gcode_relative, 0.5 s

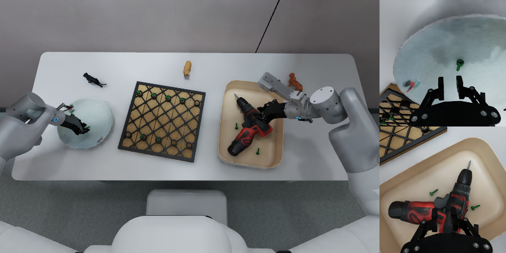R 439 -267 172, 29 41 -87, 81 -58 0, 21. L 420 406 52, 7 -22 -97, 81 58 -7, 20. Camera 138 -9 909, 32 -1 -95, 0 -100 1

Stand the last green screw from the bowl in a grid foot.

T1 G91 G1 X0.0 Y0.0 Z0.0 A0.0 B0.0 C0.0 S20.1
T2 G91 G1 X1.0 Y13.1 Z-9.9 A4.4 B-0.4 C-9.7 S20.3
